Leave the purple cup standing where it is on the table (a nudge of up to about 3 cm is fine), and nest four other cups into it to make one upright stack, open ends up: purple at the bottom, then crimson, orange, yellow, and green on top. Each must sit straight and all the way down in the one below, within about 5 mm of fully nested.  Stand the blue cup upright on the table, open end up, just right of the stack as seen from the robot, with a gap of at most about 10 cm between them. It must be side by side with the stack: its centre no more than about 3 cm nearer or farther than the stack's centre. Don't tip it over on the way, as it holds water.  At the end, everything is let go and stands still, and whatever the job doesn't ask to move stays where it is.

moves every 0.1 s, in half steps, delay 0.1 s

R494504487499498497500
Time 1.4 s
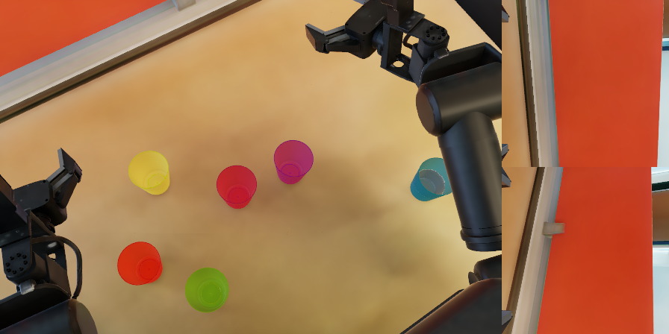C570 R522659384429527565568499573107e586655266 L406663312463530588592499539106e465657189

R489508475496498495500
R478518458493496492500
R472520445494494490500e542496487
R468524436493494489500e550494489
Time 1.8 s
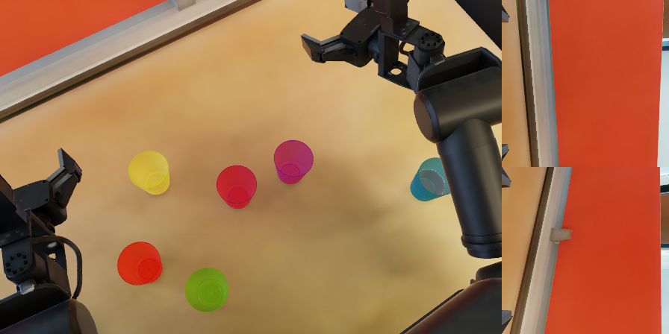C570 R519661376430532563567499575107e588655264 L406663312463530588592499539106e465657189

R471530433492492486500
R472522448493492492500
R477520452493494492500
R473524446493494489500e522496494
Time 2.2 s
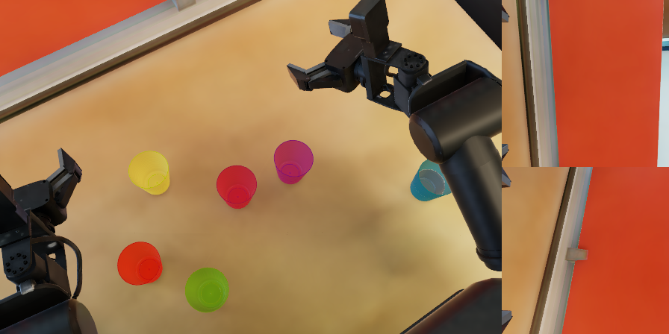C570 R514666366430541558563498577107e594654262 L406663312463530588592499539106e465657189

R475520451495494493500e525494500
R477522450494494490500
R473528441493494489500
R474520453495494493500
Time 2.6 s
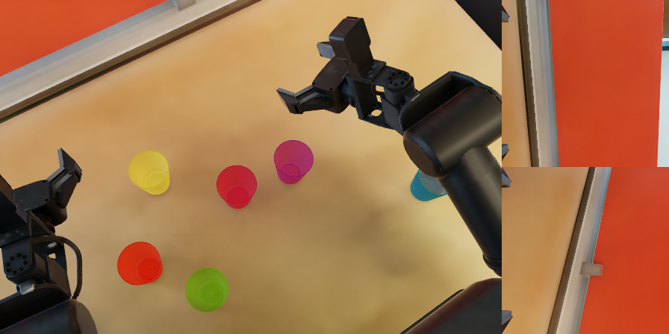C570 R509671355431549554560498580107e596654260 L406663312463530588592499539106e465657189

R477522452493496492500
R474526444493496489500e506498501
R473520450493494492500e509496505
R477522452494492490500
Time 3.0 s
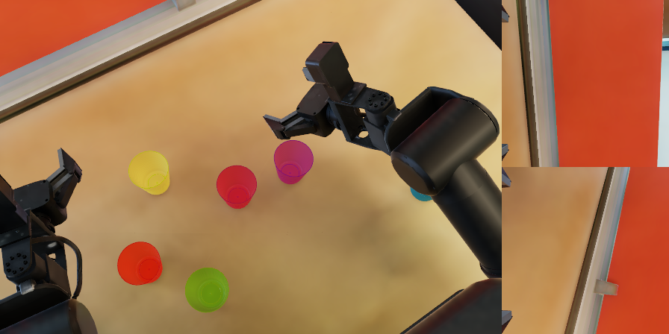C570 R504676345433556549558498582107e596654259 L406663312463530588592499539106e465657189

R472524445493494489500
R476518454495494493500
R474516453494494494500
R473524446494494490500
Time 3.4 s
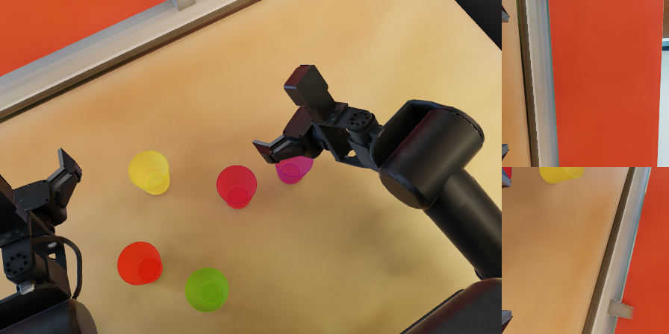C570 R500680336436562544555498584107e595655259 L406663312463530588592499539106e465657189

R472518452495494493500
R474518453495494493500
R472522448493496489500e486502508
R474518453493494492500e489500512
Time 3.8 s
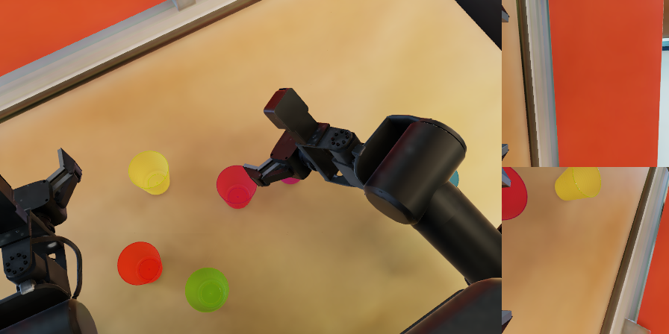C570 R495686325439569538552499585107e592655258 L406663312463530588592499539106e465657189

R477512464497494494500
R483516465495496493500
R481514461494496494500
R484510472498498496500
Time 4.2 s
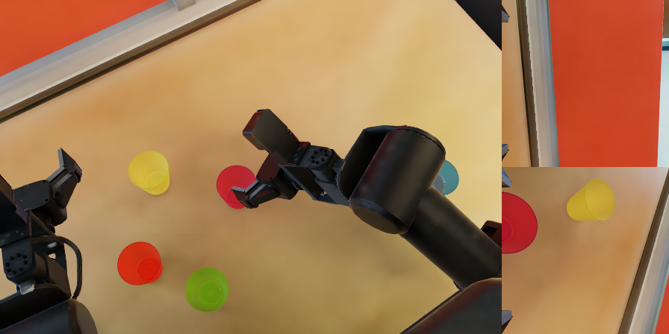C570 R491689318441573534549499587107e589656259 L406663312463530588592499539106e465657189

R487508479498498496500e499498511
R491506483e500498516
R496504491500498496500
R494506485
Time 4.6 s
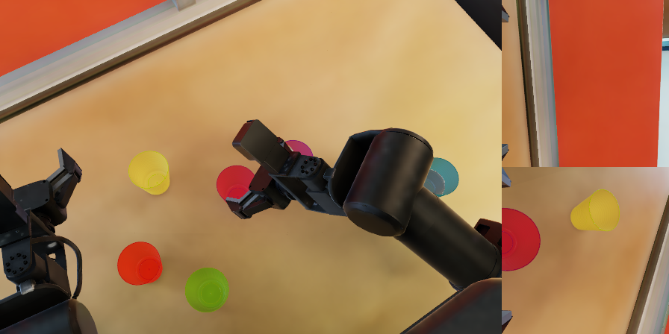C570 R490690314442575533548499587107e588656260 L406663312463530588592499539106e465657189

R492504486498498499500
R492506486497498498500
R493506484
R493502492e501498514
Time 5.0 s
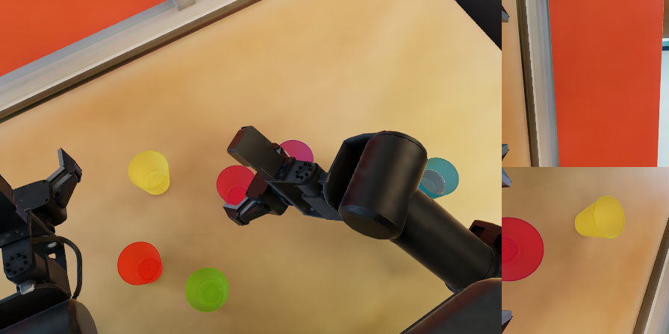C570 R488691312443576531548500588107e587656260 L406663312463530588592499539106e465657189

R498502496e505496516
R502500505
hold
hold
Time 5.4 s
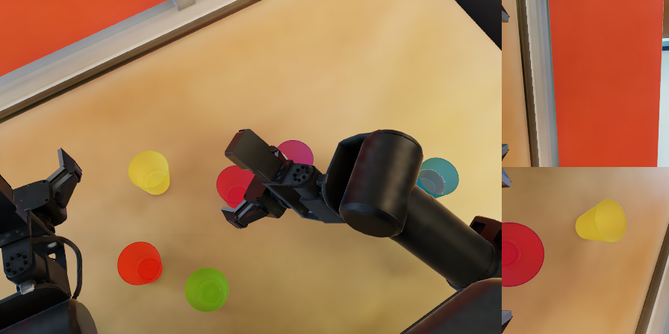C570 R488691311443576531547500588107e587656262 L406663312463530588592499539106e465657189

R494506506501500498494 L505504496498502499500
R490510510501500498494 L512506491496504500500
R488516514500500500488 L521512484493508501500e472492468
R488522514500498500488e502494524 L525516480491510500500e465490460
R491526508500498500488e507494525 L528522475488512500500
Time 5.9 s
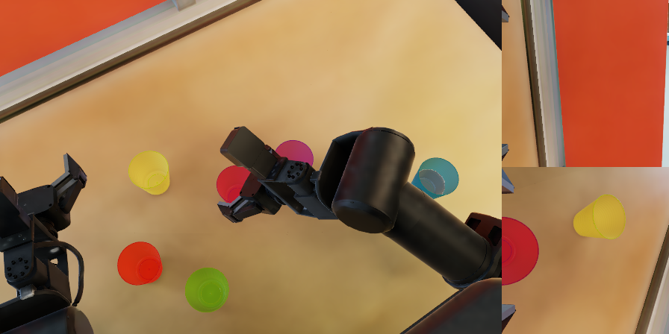C570 R485694313443576530547500588095e587655263 L409665309467534588594500535106e462656185

R498526508501500498488 L534522476487512499500
R500522500501500498488 L534526476487514499500
R500516500500500500488 L534524476488514500500
R500510500500500500488 L534526473487512499500
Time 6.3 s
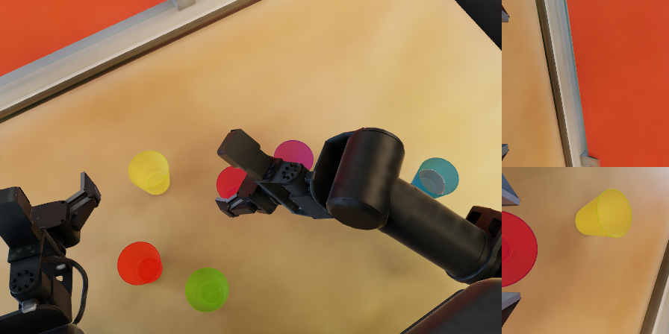C570 R485698315443576531547499588079e588655266 L415670304475542587596502527106e459654179

R502506497498500499488e508496514 L535526474488514498500e480488470
R502502497498500499488e507494516 L534524476487514499500e479486472
R502502504501498498488 L532528472486514501500
R500500500500498500494 L534526476489514499500
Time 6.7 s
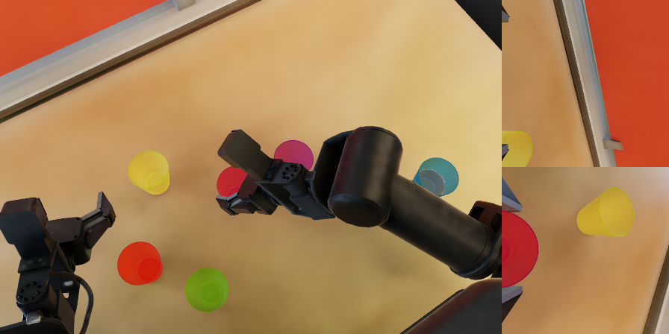C570 R485699314443577530547500588073e589654267 L422675299483550585598504517106e456652174

R500496500500500500494 L534528473488512498500
R501482498500500500494 L535528474487512499500
R500468500500500500504 L534526476487514499500
R502444504 L533528475487514499500
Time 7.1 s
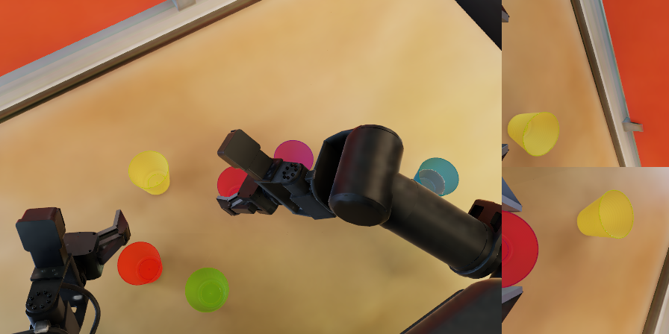C570 R486696314444577530547500588073e588654268 L429681294491558581600504508106e453650170

R502426508 L532526477488514500500
R500446509e494494522 L522516485494508499500
R508450514e502492524 L522516482492508498500
R526444519 L529522477489512499500
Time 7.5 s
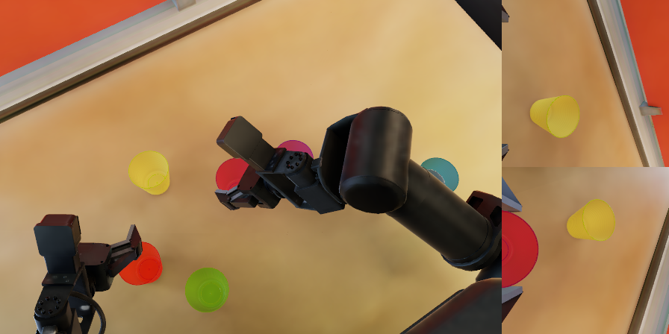C570 R487686314444577529546500589073e586654270 L434685290498563578600503501106e451648167

R515452518 L520516486493508501500
R523460520 L521518484491508500500
R541458521e528486532 L528522479488510500500
R531468522e531484534 L520514486493508501500
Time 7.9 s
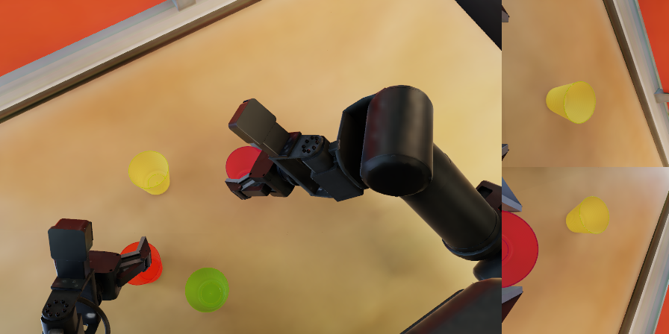C570 R492677316443577529546501589073e587653272 L438689286502568573600503494106e449647166

R541480533503504499500 L522514485494510499500
R549482528 L525518480491510500500
R541486525e550478526 L521516484491508500500
R533494519e556472527 L519512488494508499500
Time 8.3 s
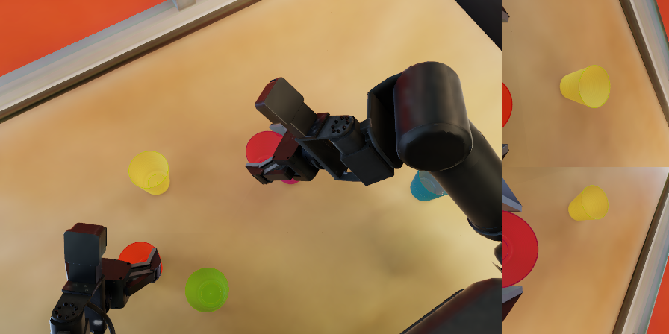C570 R500673321443577530548501588073e595650277 L442692283507572569599502488106e447646165

R537500521 L517510487494506499500
R534500517 L517510487494506499500
R527498513 L515508490496506500500
R520498509e547468522 L511506493
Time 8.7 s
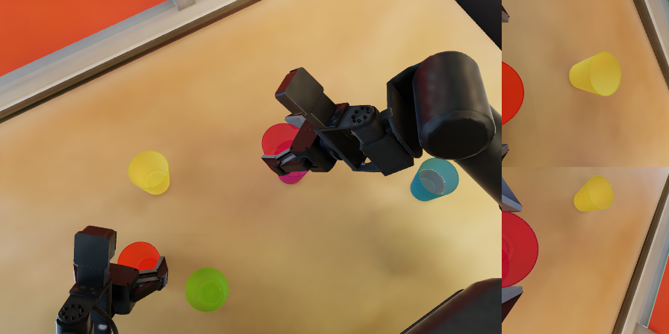C570 R506673325444577530548500588073e604645281 L445694281510575566599501484106e446645165

R517500507e549462528 L510504494497504501500
R518508508 L508506493
R513506505 L507504495497504501500
R513506505 L507504495
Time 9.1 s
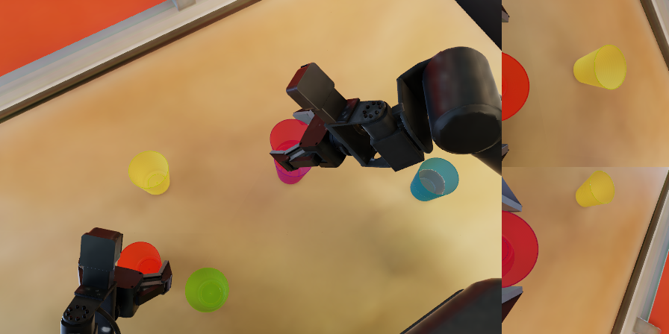C570 R509674326444577531548500588073e611639284 L447695280511576564598501482106e445644165

R513504505e532472513 L507502495498504499500
R511502504e531470515 L506502497
R510504503 L504502498
hold
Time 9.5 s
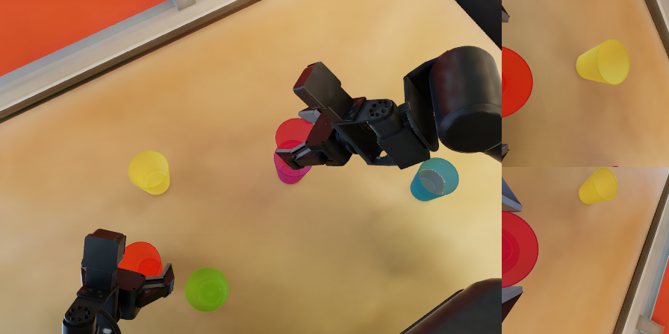C570 R511674327444577531548500588073e615636286 L447695279512576564598500480106e445644164

hold
hold
hold
hold
hold
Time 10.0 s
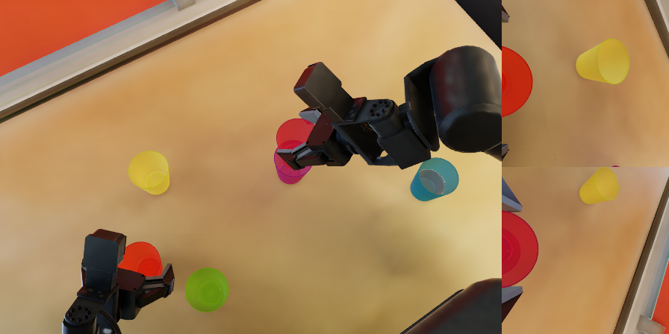C570 R511674327444577531548500588073e615636286 L448696279513576563598500480106e445644164

hold
R501522503
R500544504
R504562498
R503562495
R504546493
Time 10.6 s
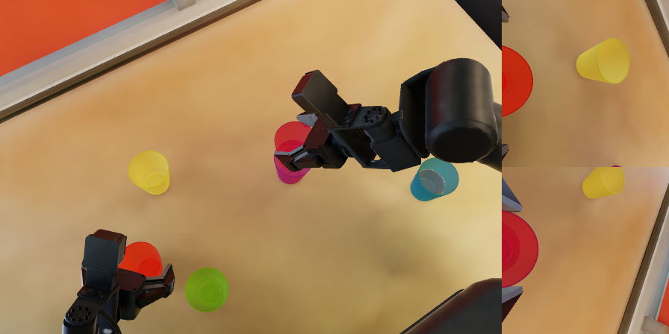C570 R511684329443576531548499588073e616636284 L448696279513576563598500480106e445644164

R502536492
R502532497
R503532495
R502528497
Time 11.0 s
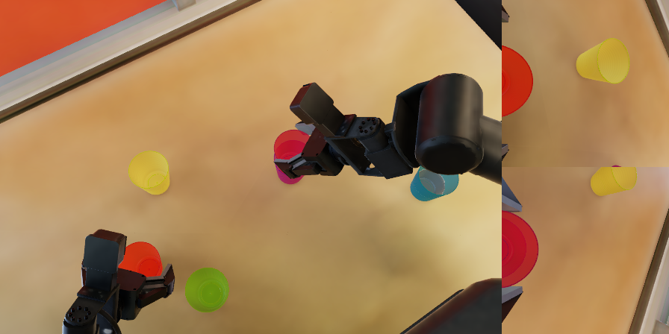C570 R511690328444576531548500588073e617636283 L448696279513576563598500480106e445644164

R500522496
R500516496
R500514496
R500516496
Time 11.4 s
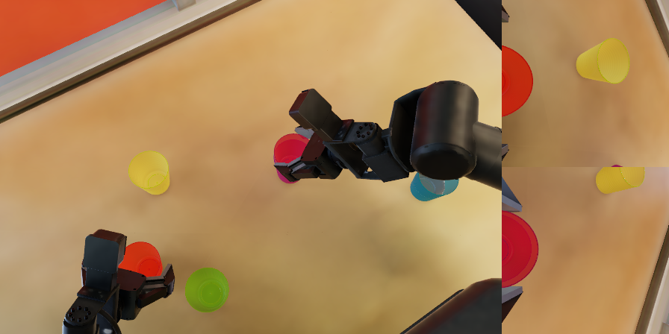C570 R511693328444577531548499588073e617636283 L448696279513576563598500480106e445644164

R500518496
R500514496
R500508496
R499504497
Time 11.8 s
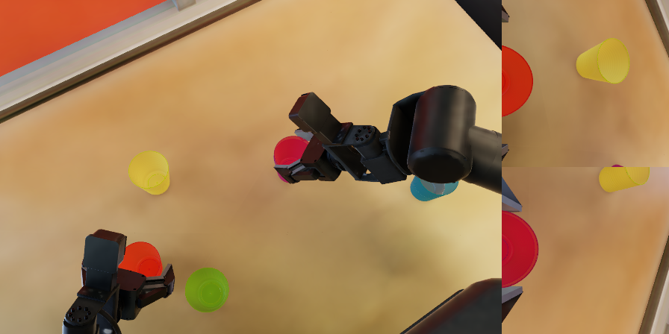C570 R511695328444577531548499588073e617637282 L448696279513576563598500480106e445644164

R499502497
hold
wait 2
R499502497500500500534 L498506499498500499492
R499500497500500500534 L497514498498500499492
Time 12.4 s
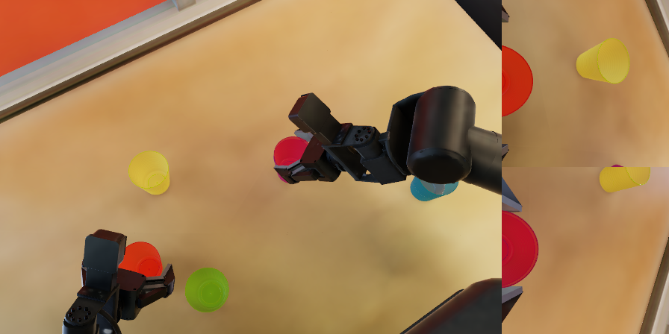C570 R511696328444577531548500588080e617637282 L448696279513576563598500480105e445644164

R500496500500500500526 L495514497499500502484
R500492500500500500509 L497512498499500502484
R501488503 L498508499500498500484
R501484507 L497504501500498500484
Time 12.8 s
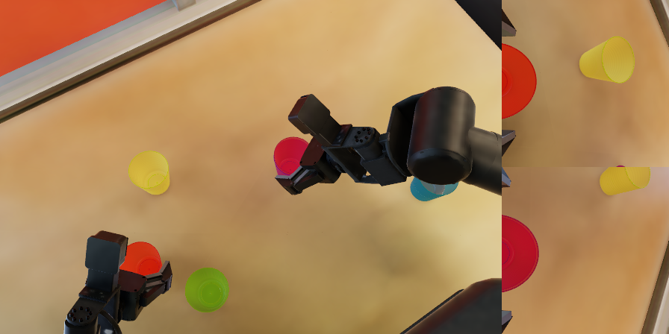C570 R511695327444577530547501588107e617637282 L448698278513577563598500480084e445644164

R502476513 L497502501500500500484
R502470517 L497500501500500500484
R502466524 L497498501500500500484
R502468529 L497496501500498500492
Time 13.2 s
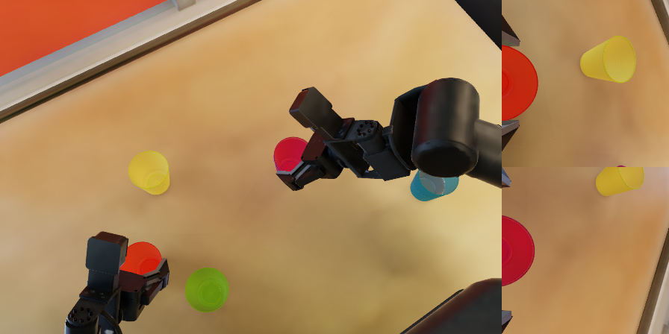C570 R511691328444577529547501588107e617636284 L448698278513577563598500480073e445644164

R503470536 L497478501500500500492
R502474538 L499460502500502500492
R503478539 L506440510502504501490
R503482536 L512428516502504501490
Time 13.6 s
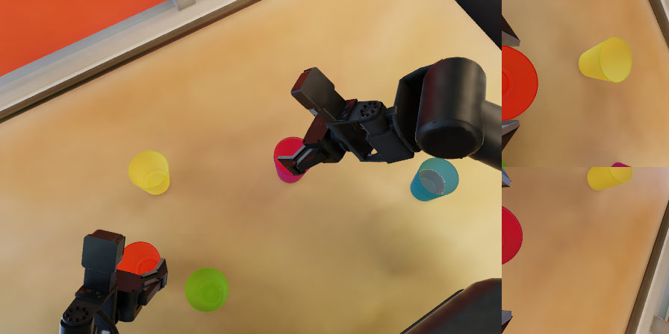C570 R511686334444577530547501588107e616635287 L448692278514578562598499479073e444644166

R503486527 L512440516
R503488527 L522448526504504500490
R503488531 L535450531502506501490
R504490530 L533456530503506502490
